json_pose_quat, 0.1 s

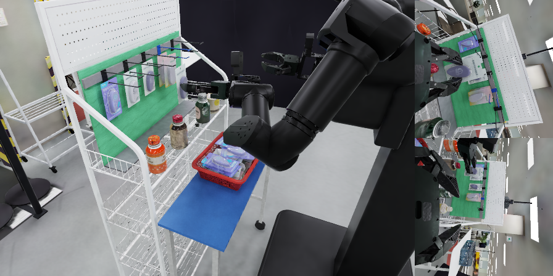R 340 -233 278, 99 15 7, 14 -99 9, 89. L 520 56 240, 100 2 -6, 0 -96 -28, 38. Camera 50 872 618, 36 -76 -54, -91 -42 0
{"right": {"position": [0.340, -0.233, 0.278], "rotation": [0.023, -0.679, -0.080, -0.730], "gripper": 0.089}, "left": {"position": [0.520, 0.056, 0.240], "rotation": [0.103, -0.724, 0.094, -0.676], "gripper": 0.038}}

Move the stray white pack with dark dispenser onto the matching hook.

{"left": {"position": [0.530, 0.042, 0.241], "rotation": [0.104, -0.727, 0.096, -0.671], "gripper": 0.023}}
